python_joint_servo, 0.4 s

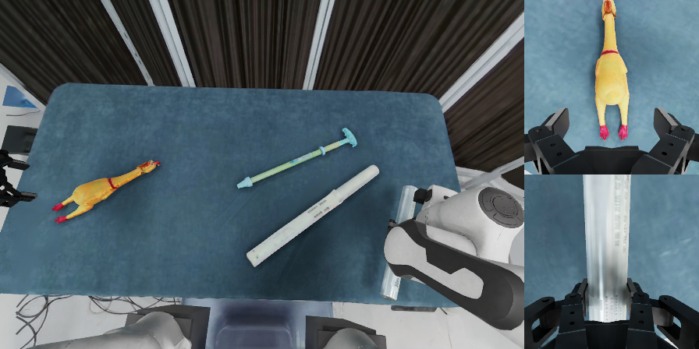R joints 1 -14 -28 -171 -14 158 -41, 296 -367 94, 2 2 -100, -29 -96 -3, 33. L joints 13 0 38 -134 -23 125 77, 348 577 202, 18 -29 -94, -83 -55 0, 85. Camera 144 -19 844, 38 4 -92, 8 -100 -1
right.servo_j([0.016, -0.242, -0.487, -2.984, -0.243, 2.766, -0.724])
right.gripper.move(0.033)
left.servo_j([0.219, 0.000, 0.668, -2.341, -0.409, 2.187, 1.349])
left.gripper.move(0.085)

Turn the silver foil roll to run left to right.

right.servo_j([-0.078, -0.321, -0.375, -2.983, -0.252, 2.668, -0.318])
right.gripper.move(0.000)
left.servo_j([0.219, 0.000, 0.668, -2.341, -0.409, 2.187, 1.351])
